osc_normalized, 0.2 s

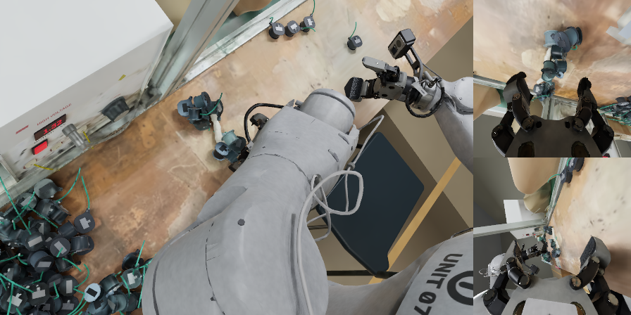R 256 -465 120, 80 46 -38, -30 -23 -93, 120. L 280 -157 85, 7 -8 -99, -31 95 -10, 92. Camera 358 199 764, -10 -43 -90, -61 -68 40

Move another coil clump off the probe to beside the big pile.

[0.000, 0.000, 0.000, 0.000, 0.000, 0.000, -1.00, 0.008, -0.008, -0.071, 0.000, 0.000, 0.000, -0.54]
